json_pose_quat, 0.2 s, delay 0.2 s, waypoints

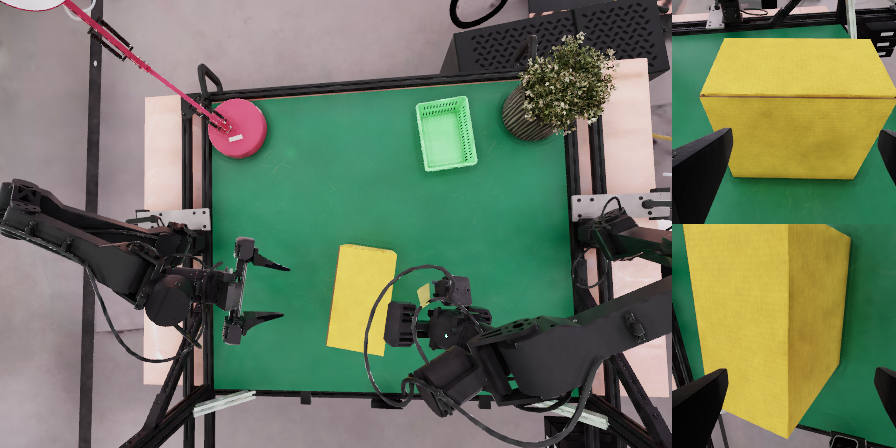R -131 -51 232, 9 48 -87, -14 -86 -49, 79. L -92 183 226, -15 -88 -44, -99 16 0, 77. Camera 0 1 854, 4 12 -99, -2 -99 -12
{"right": {"position": [-0.131, -0.051, 0.232], "rotation": [0.250, -0.965, 0.080, -0.024], "gripper": 0.079}, "left": {"position": [-0.092, 0.183, 0.226], "rotation": [0.403, 0.551, -0.647, 0.340], "gripper": 0.077}}

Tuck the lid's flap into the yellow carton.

{"right": {"position": [-0.132, -0.061, 0.243], "rotation": [0.260, -0.962, 0.081, -0.022]}, "left": {"rotation": [0.401, 0.552, -0.648, 0.339], "gripper": 0.078}}
